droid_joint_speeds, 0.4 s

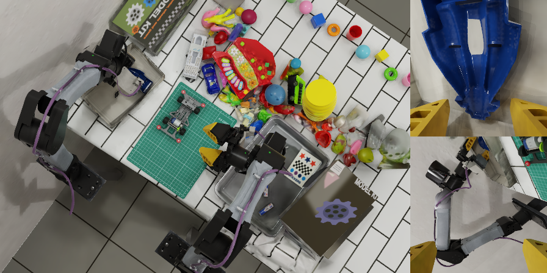R joints 3 112 79 -76 -75 18, 311 -53 181, -13 96 -25, -56 -28 -78, 76. L joints 12 103 58 -31 3 106, 347 297 21, 24 0 -97, -97 8 -24, 52. Camera 213 -105 1422, 8 5 -100, 60 -80 1

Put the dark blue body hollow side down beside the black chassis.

[0.00, 0.00, 0.00, 0.00, 0.00, 0.00, 0.19, 0.00, 0.01, 0.02, -0.02, 0.00, 0.00, 0.44]
